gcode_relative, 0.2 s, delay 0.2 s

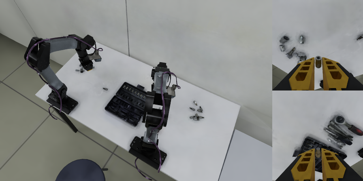R 275 -209 102, 2 1 -100, -88 -48 -2, 11. L 256 288 77, 2 -5 -100, -50 -87 3, 13. Camera -239 -376 1035, 45 27 -85, 51 -86 0

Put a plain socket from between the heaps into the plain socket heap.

T1 G91 G1 X-19.4 Y54.4 Z0.5 A0.1 B0.3 C8.0 S0.0
T2 G91 G1 X1.7 Y2.8 Z-23.3 A0.7 B0.3 C0.1 S0.0
